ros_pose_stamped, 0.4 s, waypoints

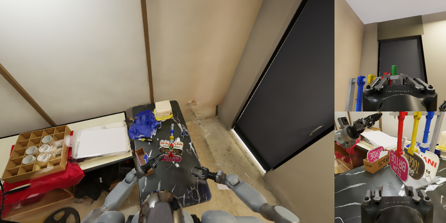R 392 -237 190, 43 80 -42, 88 -47 0, 53. L 462 10 336, 46 -77 43, -86 -51 0, 24. Camera -47 -12 1398, 66 -1 -75, -1 -100 1
right_pose: {position: {x: 0.3923, y: -0.2371, z: 0.1897}, orientation: {x: -0.723, y: -0.433, z: -0.461, w: 0.276}}
right_gripper: {position: 0.0529}
left_pose: {position: {x: 0.4624, y: 0.0098, z: 0.3357}, orientation: {x: 0.463, y: -0.264, z: 0.736, w: 0.417}}
left_gripper: {position: 0.0243}

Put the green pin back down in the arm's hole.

right_pose: {position: {x: 0.3924, y: -0.2371, z: 0.1898}, orientation: {x: -0.723, y: -0.433, z: -0.462, w: 0.275}}
right_gripper: {position: 0.0530}
left_pose: {position: {x: 0.4548, y: 0.0218, z: 0.3323}, orientation: {x: 0.463, y: -0.263, z: 0.736, w: 0.418}}
left_gripper: {position: 0.0254}
